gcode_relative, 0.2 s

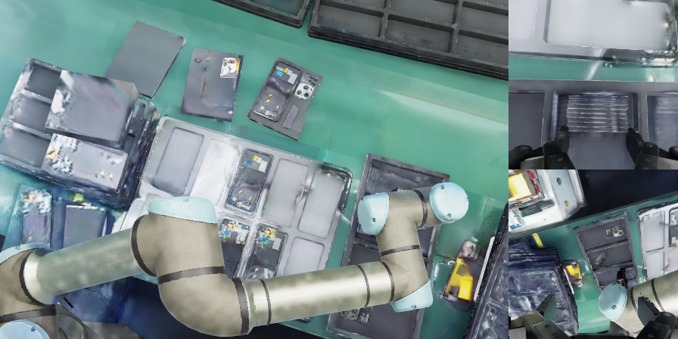R 374 -327 422, 47 0 -88, -2 100 -1, 88. L 668 -182 22, -8 20 -98, 94 34 0, 64. Camera 295 -78 1383, 22 15 -96, 58 -82 0

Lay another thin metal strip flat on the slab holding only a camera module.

T2 G91 G1 X0.5 Y-1.8 Z5.8 A0.0 B0.0 C0.0 S57.5
